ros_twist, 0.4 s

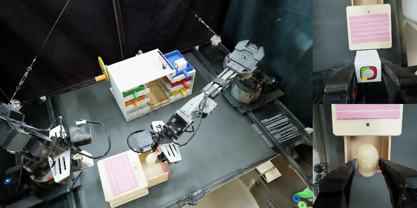R -165 99 162, 3 42 -91, 100 -7 1, 36. L -124 315 261, -3 -43 -90, -100 8 0, 37. Camera -447 227 889, 54 -25 -80, -43 -90 0

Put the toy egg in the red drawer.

right_twist: {linear: {x: 0.012, y: 0.017, z: -0.101}, angular: {x: -0.07, y: -0.01, z: -0.05}}
right_gripper: {position: 0.029}
left_twist: {linear: {x: 0.000, y: 0.000, z: 0.000}, angular: {x: 0.00, y: 0.00, z: 0.00}}
left_gripper: {position: 0.031}
